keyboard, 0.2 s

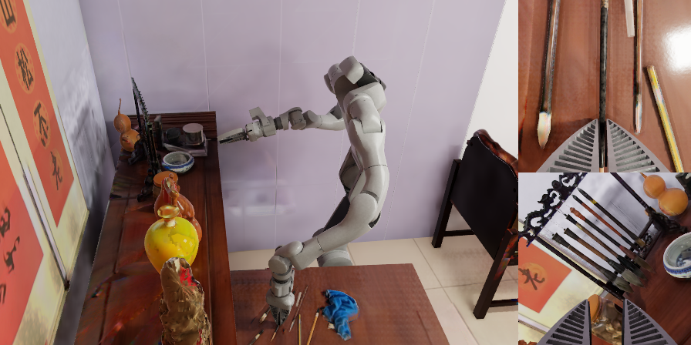R -161 999 1712, -96 25 -13, 11 77 63, 37. L 80 1462 1125, 0 100 0, 92 0 -39, 6. Camera 1486, 0 56 83, 100 0 0

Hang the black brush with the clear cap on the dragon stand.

R> x1 L> r23 w1 x6
